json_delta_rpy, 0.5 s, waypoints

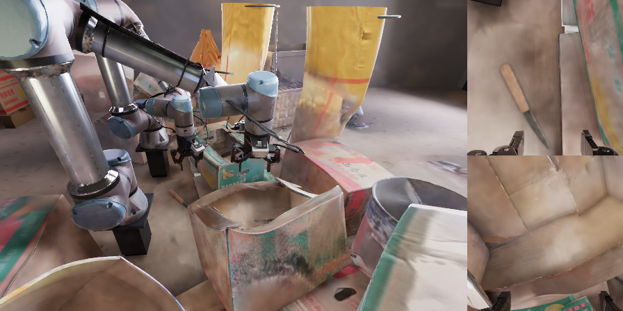R 448 -260 361, 1 20 -98, -100 9 1, 88. L 202 3 204, 0 0 -100, 98 20 0, 60. Camera 328 -871 803, 7 85 -53, 100 -9 0

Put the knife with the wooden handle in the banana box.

{"right": {"position": {"x": 0.1, "y": 0.0, "z": -0.1}, "rotation": {"roll": 0.0, "pitch": 0.0, "yaw": -0.1}}, "left": {"position": {"x": -59.6, "y": -0.9, "z": -158.4}, "rotation": {"roll": 0.1, "pitch": -0.1, "yaw": 25.4}}}
